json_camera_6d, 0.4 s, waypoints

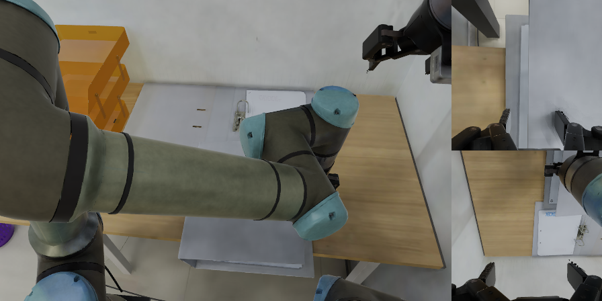R 293 -143 540, 9 17 98, -99 -6 10, 87. L 177 114 768, -1 62 79, -100 -8 4, 56. Camera 774, -5 -62 -78
{"right": {"position": [0.293, -0.143, 0.540], "rotation": [-0.078, 0.984, -0.161, -0.993, -0.062, 0.102], "gripper": 0.087}, "left": {"position": [0.177, 0.114, 0.768], "rotation": [-0.085, 0.784, -0.615, -0.996, -0.076, 0.041], "gripper": 0.056}}

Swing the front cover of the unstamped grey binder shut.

{"right": {"position": [0.293, -0.143, 0.540], "rotation": [-0.078, 0.984, -0.161, -0.993, -0.063, 0.102], "gripper": 0.087}, "left": {"position": [0.191, 0.136, 0.796], "rotation": [-0.087, 0.782, -0.617, -0.996, -0.050, 0.076], "gripper": 0.056}}
